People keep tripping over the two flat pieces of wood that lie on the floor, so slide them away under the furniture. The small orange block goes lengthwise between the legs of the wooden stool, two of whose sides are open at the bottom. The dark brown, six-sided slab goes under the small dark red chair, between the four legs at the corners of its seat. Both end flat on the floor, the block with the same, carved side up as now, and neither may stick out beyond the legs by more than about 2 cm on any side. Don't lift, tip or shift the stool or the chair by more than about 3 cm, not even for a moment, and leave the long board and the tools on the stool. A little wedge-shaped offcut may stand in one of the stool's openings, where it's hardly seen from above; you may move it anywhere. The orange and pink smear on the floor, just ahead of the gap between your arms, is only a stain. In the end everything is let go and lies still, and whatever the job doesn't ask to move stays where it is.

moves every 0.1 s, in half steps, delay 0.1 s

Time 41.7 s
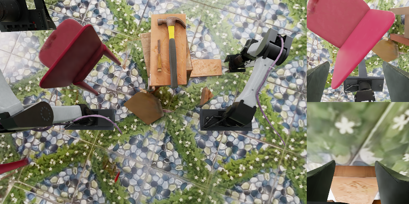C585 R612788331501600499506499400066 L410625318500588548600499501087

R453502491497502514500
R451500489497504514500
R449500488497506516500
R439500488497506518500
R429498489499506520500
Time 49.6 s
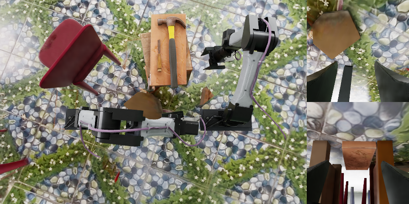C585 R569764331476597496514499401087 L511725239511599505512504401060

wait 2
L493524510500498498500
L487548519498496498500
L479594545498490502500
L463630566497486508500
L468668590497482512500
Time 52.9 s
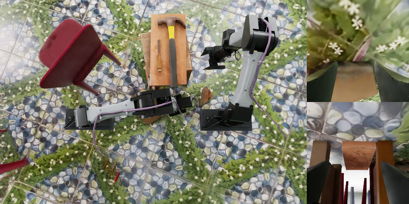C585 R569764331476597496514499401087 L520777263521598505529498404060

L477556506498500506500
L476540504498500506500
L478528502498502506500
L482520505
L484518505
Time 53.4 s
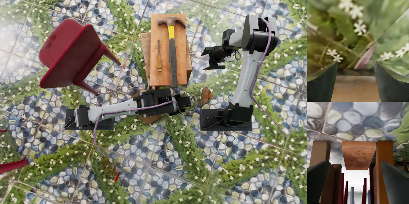C585 R569764331476597496514499401087 L519783264519598504529498404060

L480520503
L480520503
L480516501
L486510501
L494504500
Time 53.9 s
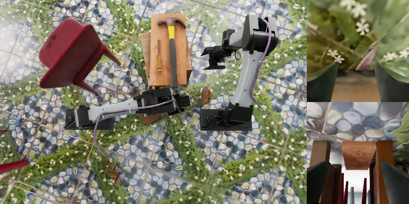C585 R569764331476597496514499401087 L517785264518598504529498404060

hold
hold
hold
L490508501500498504500
L482514503502498506500
L476518504501498508500
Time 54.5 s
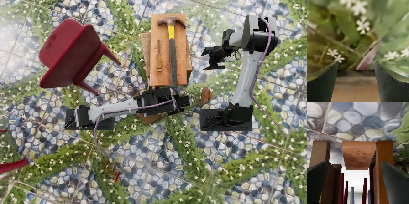C585 R569764331476597496514499401087 L516786264517599503528498404060

L474518506501500510500
L474512504501500510500
L476504500501500510500
L474500496501500510500
L472500492499502510500
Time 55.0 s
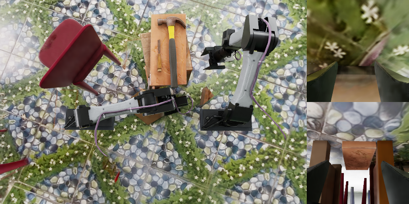C585 R569764331476597496514499401087 L511789264510600502529499404060

L467500486499506512500
L459502479499510514500
L452502473499514514500
L440504466497516518500
L427502459496520522500
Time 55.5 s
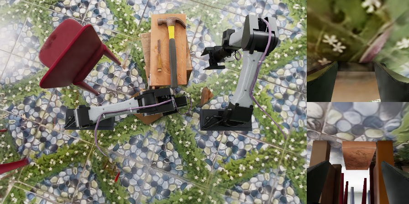C585 R569764331476597496514499401087 L506789263505600501526499403060

L425502455496522522500
L423500457496524522500
L423500459498524522500
L423500461499524520500
L420500462499524518500
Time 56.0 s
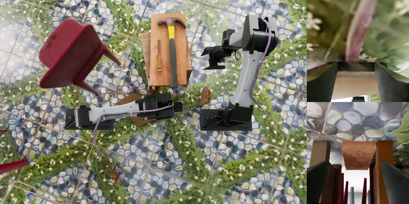C585 R569764331476597496514499401087 L495789256493600499514500401060

L428498469499522516500
L440498476501518514500
L461498485501514508500
L475498490502508504500
L478498494502506504500
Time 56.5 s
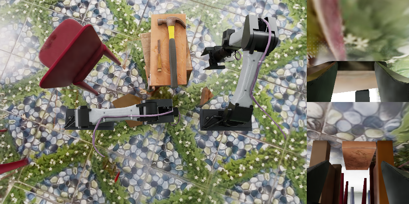C585 R569764331476597496514499401087 L485789252485599498503499400060

L482498495502504504500
L482498495502504504500
L484498495
L486498495
L492498497
hold
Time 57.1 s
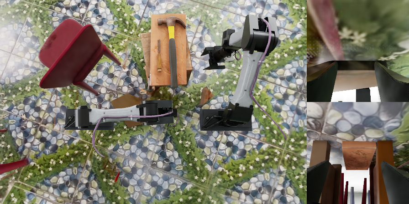C585 R569764331476597496514499401087 L483789251483599498501499400060

hold
hold
L534472494502506494500
L571444491503512490500
L576422467505534490500
L584410448505552488500
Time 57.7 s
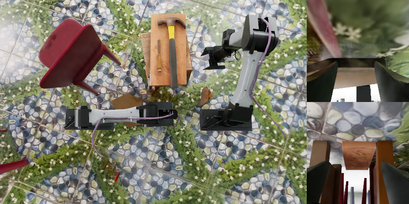C585 R569764331476597496514499401087 L483786249481598500497500400060

L553422426507574492521
L514438415506584500521
L473462420507590509512
L457478429509592511500
L450492440509592509500
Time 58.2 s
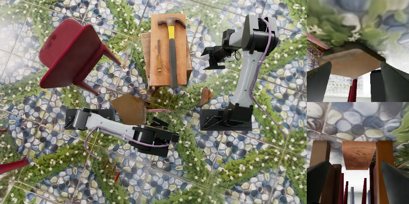C585 R569764331476597496514499401087 L483776233481597514447502415081

L445502448509592509500
L448520464507586509500
L453536479508578507500
L456552503508558507500
L463558515508544507500
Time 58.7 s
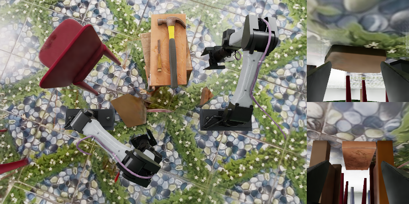C585 R569764331476597496514499401087 L470780224488595528409500459081

L481552519506526504500
L499544512502514500500
L516528495496506496500
L523514488496504494500
L521506487496502496500
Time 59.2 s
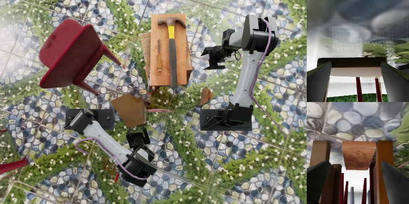C585 R569764331476597496514499401087 L463788228488593534404497473081

L519506487496502496500
L517506489
L515506489
L513504491
L506502496
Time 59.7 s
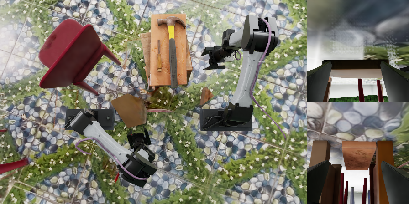C585 R569764331476597496514499401087 L465788227490594533403498474081

hold
hold
hold
L491500515
L482498531502500502500
L475496542
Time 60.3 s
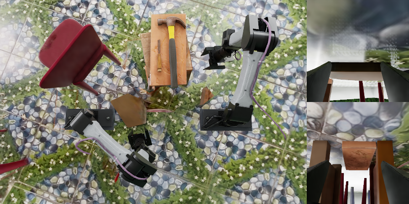C585 R569764331476597496514499401087 L466789226492595531403500475081

L472494552506496506500
L486496553504490504500
L492496554504486502500
L491494566504482504500
L487492573504480504500
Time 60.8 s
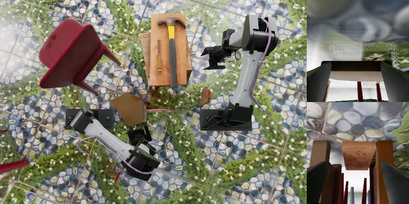C585 R569765331476597496514499401087 L466789233491595530404500471081

L484492581504478504500
L480492585504478506500
L478492585504478506500
L476492583504480506500
L470492582502482506500
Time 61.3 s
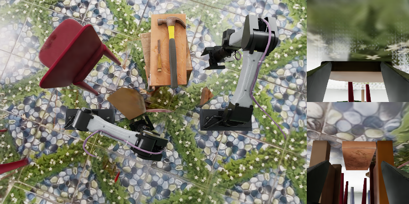C585 R569765331476597496514499401087 L467790247486595527411500454081

L466492580502482506500
L458492579500484506500
L455492575500486506500
L447492571496492504500
L443492566492496501500
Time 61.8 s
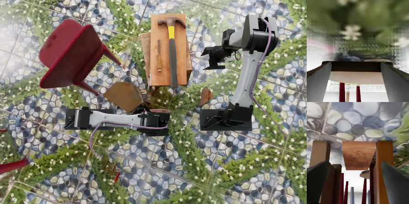C585 R569765331476597496514499401087 L464790261486596523419502442081

L444492554490500501500
L449494539486506503500
L461496517488508505500
L470496502492508505500
L478496494494506506500
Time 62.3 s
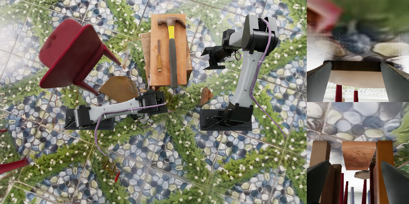C585 R569765331476597496514499401087 L459789272489598519420503439081

L478496492496502506500
L478496494496502506500
L478496494496500506500
L480496495496500506500
L488498497
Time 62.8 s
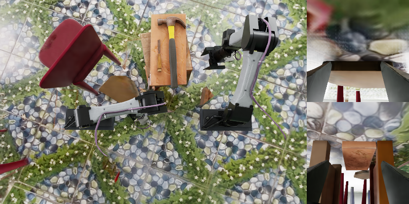C585 R569765331476597496514499401087 L458789271488598518419501442081

L494498500
hold
hold
hold
hold
